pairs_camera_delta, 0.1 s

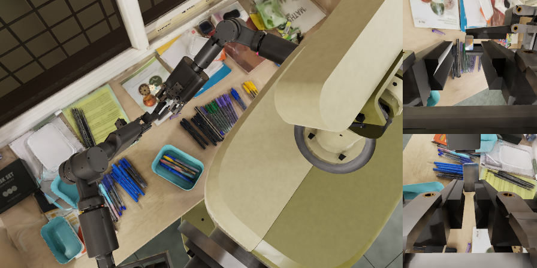R -132 -67 1107, -59 61 53, -70 -71 4, 10. L -157 -38 1069, 39 -36 84, 57 -62 -53, 30. Base. Camera 1287, 0 -30 -95

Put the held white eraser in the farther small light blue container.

R: position x=+0 y=+0 z=+0 rotation rx=+0.0 ry=+0.1 rz=-0.1 grip=-6 | L: position x=+3 y=+0 z=+4 rotation rx=+0.0 ry=+0.2 rz=+0.1 grip=+1 | base forward=+0 left=+0 turn_left=+0.0
